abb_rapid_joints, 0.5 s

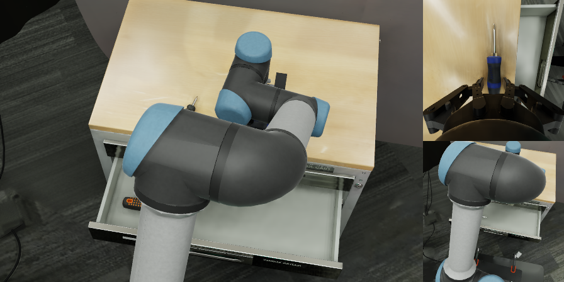R joints -188 -56 98 -132 -90 81, 643 41 25, 1 0 -100, -100 -1 0, 48. Camera -178 -24 1294, 51 10 -86, 19 -98 0
MoveAbsJ [-188.3,-56.4,98.1,-131.9,-90.0,81.2], vmax, fine, tool0;
g_MoveTo 47.8;

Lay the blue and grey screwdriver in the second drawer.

MoveAbsJ [-188.9,-60.7,98.9,-128.3,-90.0,80.6], vmax, fine, tool0;
g_MoveTo 0.2;
